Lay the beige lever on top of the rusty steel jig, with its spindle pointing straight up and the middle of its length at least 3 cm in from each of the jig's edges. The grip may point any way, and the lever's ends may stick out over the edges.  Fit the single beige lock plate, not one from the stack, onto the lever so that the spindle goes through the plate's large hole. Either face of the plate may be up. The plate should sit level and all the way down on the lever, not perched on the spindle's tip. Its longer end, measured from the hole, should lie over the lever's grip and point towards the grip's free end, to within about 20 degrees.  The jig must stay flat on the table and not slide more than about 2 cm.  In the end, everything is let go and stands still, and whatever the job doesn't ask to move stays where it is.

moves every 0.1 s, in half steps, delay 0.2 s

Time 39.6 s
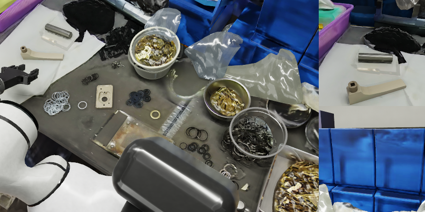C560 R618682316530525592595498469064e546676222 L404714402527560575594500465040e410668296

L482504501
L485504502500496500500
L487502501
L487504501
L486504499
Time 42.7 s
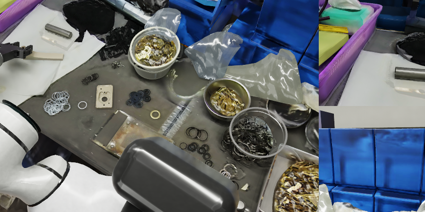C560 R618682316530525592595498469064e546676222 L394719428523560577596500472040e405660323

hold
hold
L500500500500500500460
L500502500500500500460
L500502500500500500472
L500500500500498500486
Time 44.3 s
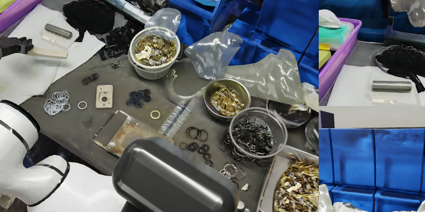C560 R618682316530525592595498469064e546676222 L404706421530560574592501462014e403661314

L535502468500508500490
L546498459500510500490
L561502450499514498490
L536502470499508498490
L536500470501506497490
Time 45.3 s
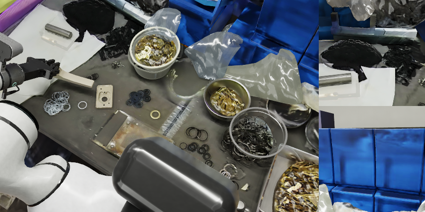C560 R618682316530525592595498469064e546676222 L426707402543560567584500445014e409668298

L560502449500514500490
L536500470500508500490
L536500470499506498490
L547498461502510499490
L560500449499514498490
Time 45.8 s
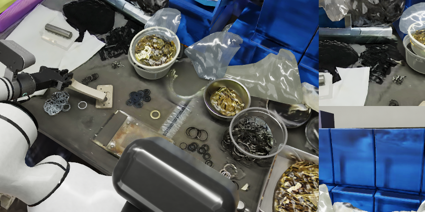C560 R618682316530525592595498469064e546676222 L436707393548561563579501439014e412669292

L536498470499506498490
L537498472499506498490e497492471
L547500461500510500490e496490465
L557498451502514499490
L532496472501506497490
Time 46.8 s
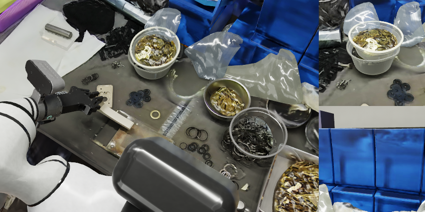C560 R618682316530525592595498469064e546676222 L460707374560561552566500425014e416668279

L545498462502510499490e497486474
L557498455499512498490e488482475
L530498473500506500490
L521508481500504500490
L522516482500504500490e489488490
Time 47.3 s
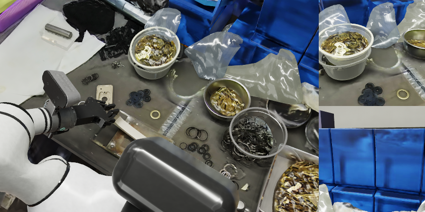C560 R618682316530525592595498469064e546676222 L471707365564560547559500419014e415665274

L527516482499506498490e480484493
L514516487
L513510490502502499490
L511506491e485488497
L509506495499500498490e474484503
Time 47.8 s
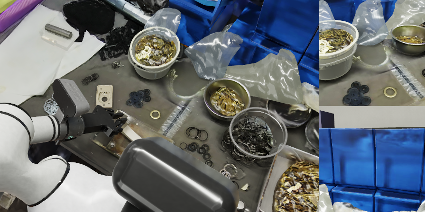C560 R618682316530525592595498469064e546676222 L476711360566561544555500417014e413662272

L502510496
L504510500
L507508500502502499490
L507508500e483492507
L504502500e482492506
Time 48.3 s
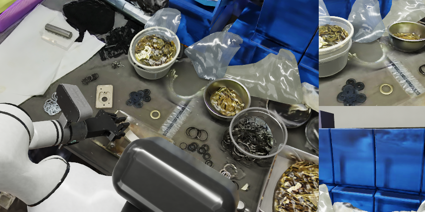C560 R618682316530525592595498469064e546676222 L477714359567561543554500416014e411661272

hold
hold
hold
L502500499497500499518
L502500499497500499518
L502500499500502500515
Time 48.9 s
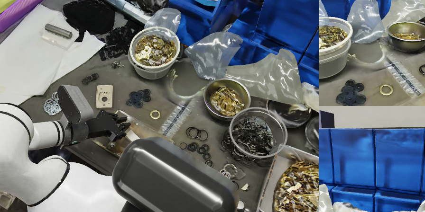C560 R618682316530525592595498469064e546676222 L477715359567560544554500416015e409660272

hold
hold
hold
hold
L491484496498496501533
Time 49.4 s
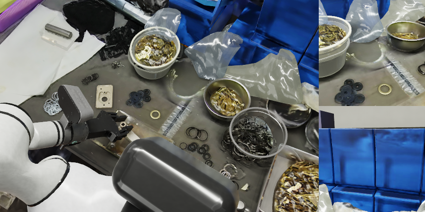C560 R618682316530525592595498469064e546676222 L477715359567560543554500416030e408660273

L483468491498494501533
L477464516498494504522
L477466544493494504505
L485470550499496505500
L495482554500498504500
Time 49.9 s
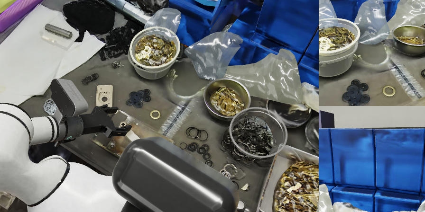C560 R618682316530525592595498469064e546676222 L474709361565562544558497419062e406658274

L495492563498498504500
L497494574498498504500
L500496544
L497498530494488506500
L489502532484476509500
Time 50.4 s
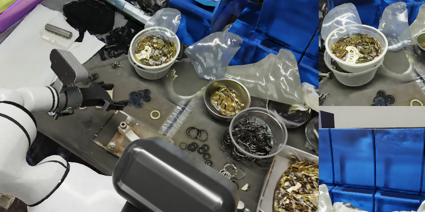C560 R618682316530525592595498469064e546676222 L472705376561565545562497421063e402661291

L491498524484474512500
L491500505484474512500
L489502490484474512500
L491504484482472513500
L492504479482472513500
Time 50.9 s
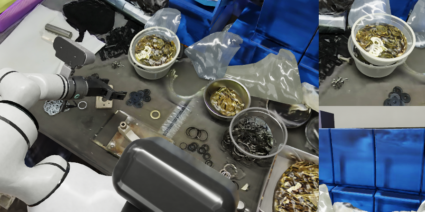C560 R618682316530525592595498469064e546676222 L469705381546575547578491439063e405664302

L494502478484474512500
L492508482478474510500
L497504490488486507500
L503500498
hold
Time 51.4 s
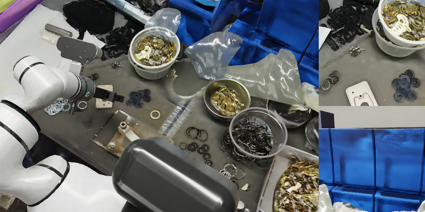C560 R618682316530525592595498469064e546676222 L466707376527587542592490462063e412668314

hold
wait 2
L495510503497494502500
L491518508493488504500
L487532517488480507500
L484544523484474509500
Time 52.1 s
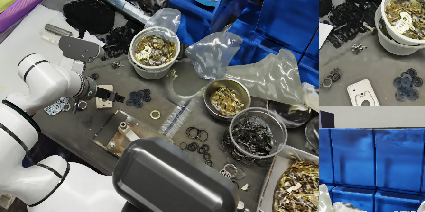C560 R618682316530525592595498469064e546676222 L465708376524588541593491465063e414668317

L482548524483470510500
L485542522483472510500
L493526516490484506500
L495520515493486504500
L489524513491484505500
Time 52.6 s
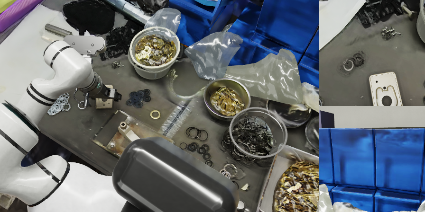C560 R618682316530525592595498469064e546676222 L461719381508594532599495488063e422669325

L492520514491486505500
L495516512495488503500
L498510508497492502500
L500510504e494492510
L500510504500498500500e489492509
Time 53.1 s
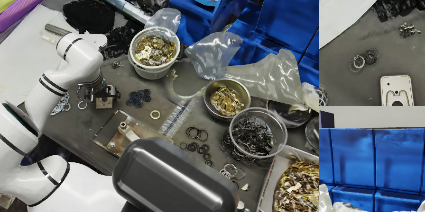C560 R618682316530525592595498469064e546676222 L459724384501597526600499500063e426668329

L495512503498498501500
L495512503
L499512503498496501500
L501508502
L501504502
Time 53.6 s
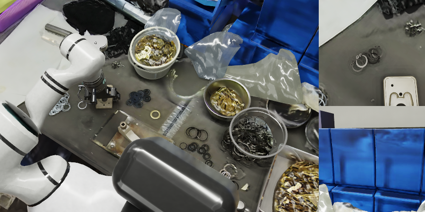C560 R618682316530525592595498469064e546676222 L458727385499597524600500503063e425667330

hold
hold
hold
L501502502
L501504502
L500504500
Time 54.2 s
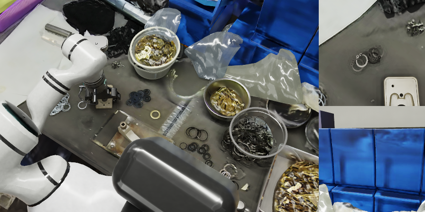C560 R618682316530525592595498469064e546676222 L458728385499597524600500504063e426667330

L500506500
L500506500
L500506500
L500504500e489494504
L500506500e488494503
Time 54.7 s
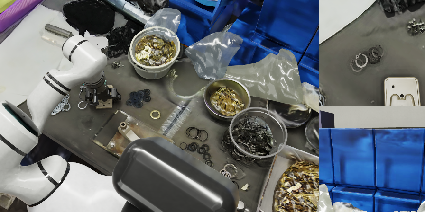C560 R618682316530525592595498469064e546676222 L458729385499597524600500504063e426667330

L498504501
L500500500
hold
L500498500
hold
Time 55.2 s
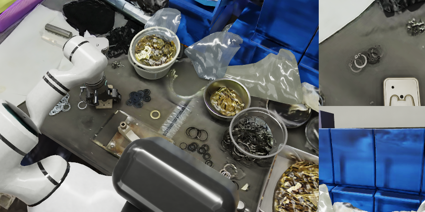C560 R618682316530525592595498469064e546676222 L458730385499597524600500504063e425667330

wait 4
L500498500
L500498500500500500460
L500498500500500500460
L500498500502500499460
L500498500502500499460
L500500500500500500460
L501500502500500500460
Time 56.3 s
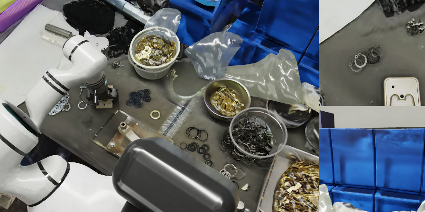C560 R618682316530525592595498469064e546676222 L458729385499597524600500504048e424667331

L502480499500508500490
L501460497500514500490
L500452496500524500490
L500456493500534500490
L500470493500538500490
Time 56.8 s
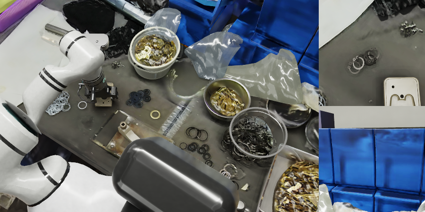C560 R618682316530525592595498469064e546676222 L459724385501597524600500496048e423665332

L498482492501538502490
L499488491500538500490
L502490492500538500490
L500490493500536500490
L500490493500536500490
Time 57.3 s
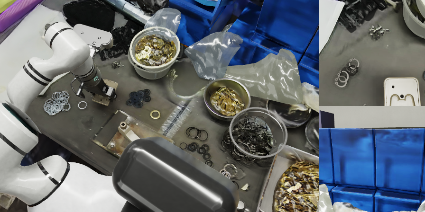C560 R618682316530525592595498469064e546676222 L459718382509597522592500462048e417661334

L500492493500538500490
L500494493502538499490
L499494491500536500490
L499494491500536500490
L500494493500538500490
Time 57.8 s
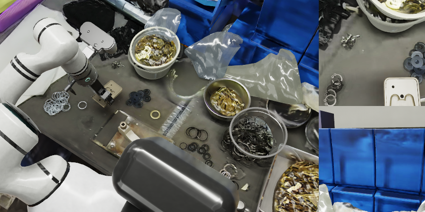C560 R618682316530525592595498469064e546676222 L460716380516597518574500432048e411657334

L499494494500536500490
L500494493500536500490
L502494492499536498490
L501494490499538498490
L500494493500538500490
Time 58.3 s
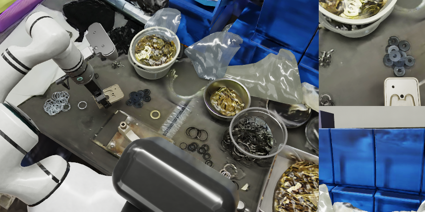C560 R618682316530525592595498469064e546676222 L461715378521597512546501411048e407653335

L500494493500536500490
L502494492500536500490
L502494492500538500490
L504494491500538500490
L504494491498538501490
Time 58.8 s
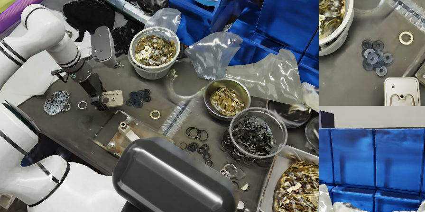C560 R618682316530525592595498469064e546676222 L461714376524597504512501401048e406649337

L502494492498538501490
L502492492500538500490
L501494490500538500490
L501494490498538501490
L501494490498536501490
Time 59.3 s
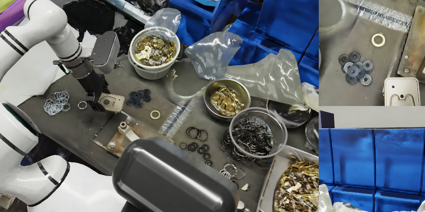C560 R618682316530525592595498469064e546676222 L461712374524597495477501403048e407645341

L504492491500538500490
L501494490500538500490
L502494492498536501490
L501494490498536501490
L503494494500526500490
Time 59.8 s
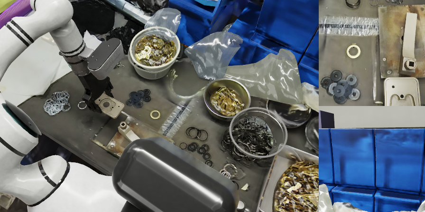C560 R618682316530525592595498469064e546676222 L462711372521597488445501416048e409643345

L500496496500516500490
L500498496500508500490
hold
hold
hold
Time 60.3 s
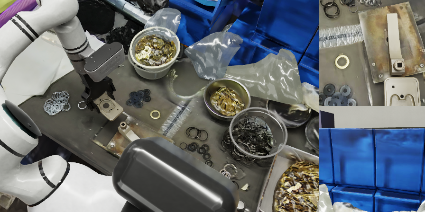C560 R618682316530525592595498469064e546676222 L462710371518597485432501427048e411641348

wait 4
L511502487
L524502474
L534504466
L531504470
L529502474
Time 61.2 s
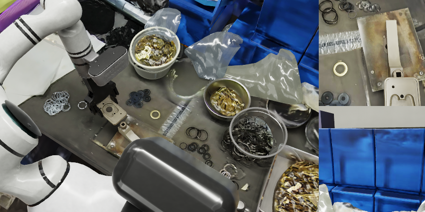C560 R618682316530525592595498469064e546676222 L465710367518597484432501426048e412642347

L523502480
L519502484
L515502489
L512502493
L510504494
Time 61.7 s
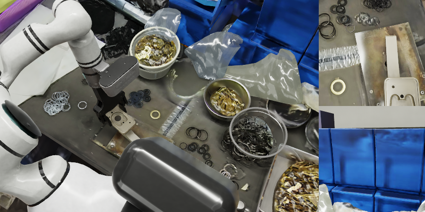C560 R618682316530525592595498469064e546676222 L471711361518597484432500427048e414645347

L510506494
L512506493
L512506493
L510504497
L506502499
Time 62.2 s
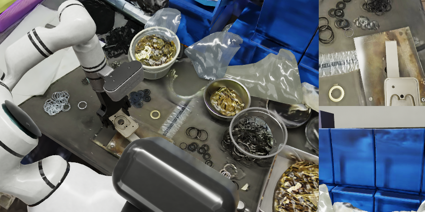C560 R618682316530525592595498469064e546676222 L473712359518597484432500427048e415646347

L504500502
hold
hold
hold
hold
hold
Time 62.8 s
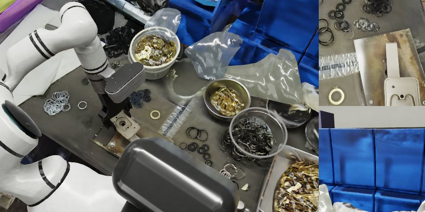C560 R618682316530525592595498469064e546676222 L474712359518597484432500427048e415647347

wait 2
L500502500
L501504497
L501506497
L498508497
L497510499
L497510499
L499510498
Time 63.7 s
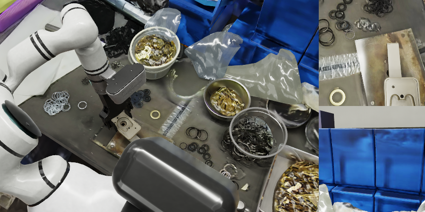C560 R618682316530525592595498469064e546676222 L474713359518597484432501427048e416647346

L499510498
L499510498
L499508498
L497508499
L497510499
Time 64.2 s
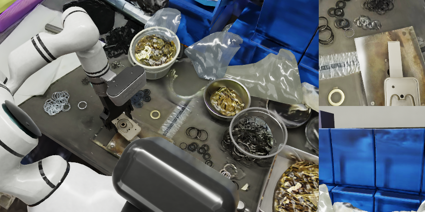C560 R618682316530525592595498469064e546676222 L474715359518597484432501427048e416648346

L496510498
L498510497
L499510498
L500500500
hold
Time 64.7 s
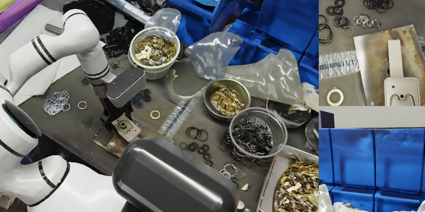C560 R618682316530525592595498469064e546676222 L474717359518597484432501427048e416649345

L500498500
hold
L499500498500500500517
L499500498500500500517
L497500499500500500515
hold
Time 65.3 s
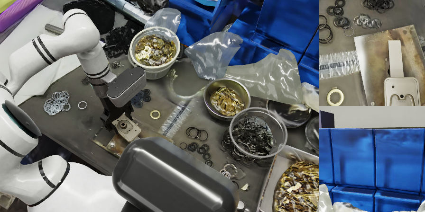C560 R618682316530525592595498469064e546676222 L474717359518597484432501427054e416649345

hold
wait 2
L498478501
L498458501
L475442524
L452436544
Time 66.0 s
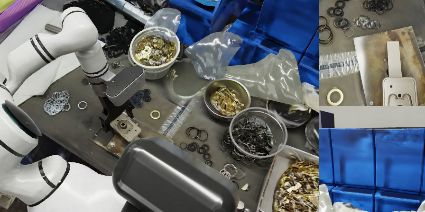C560 R618682316530525592595498469064e546676222 L474714359518597484432501427063e415647346

L450450545
L464468530
L482486513
L495496503
hold
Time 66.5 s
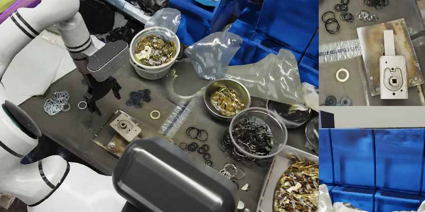C560 R618682316530525592595498469064e546676222 L465702367518597485432501427063e412640349

hold
hold
hold
hold
hold
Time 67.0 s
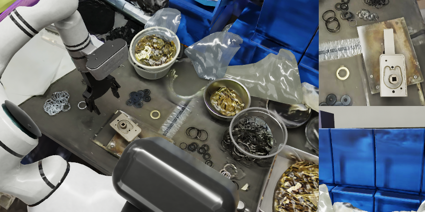C560 R618682316530525592595498469064e546676222 L465702367518597485432501427063e411639349

hold
hold
hold
hold
hold
